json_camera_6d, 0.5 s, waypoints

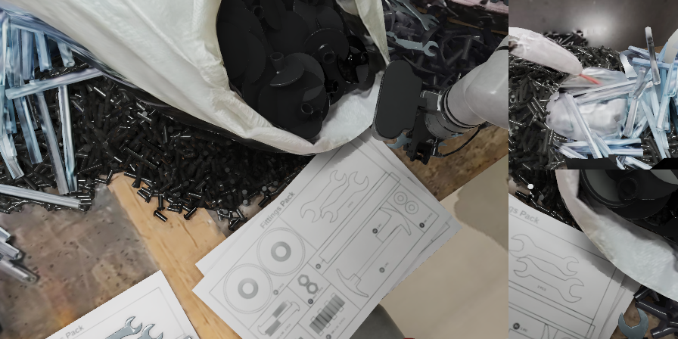R 246 -44 899, -5 16 99, 24 -96 17, 14. L -439 83 755, -26 -60 75, 95 -30 9, 62. Camera 931, 0 -27 -96
{"right": {"position": [0.246, -0.044, 0.899], "rotation": [-0.970, -0.241, -0.006, 0.237, -0.956, 0.171], "gripper": 0.014}, "left": {"position": [-0.439, 0.083, 0.755], "rotation": [-0.176, -0.739, -0.651, 0.949, -0.303, 0.088], "gripper": 0.062}}

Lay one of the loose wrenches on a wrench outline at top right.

{"right": {"position": [0.176, 0.009, 0.891], "rotation": [-0.989, 0.130, -0.067, -0.141, -0.966, 0.216], "gripper": 0.000}, "left": {"position": [-0.439, 0.083, 0.755], "rotation": [-0.176, -0.739, -0.651, 0.949, -0.303, 0.088], "gripper": 0.062}}
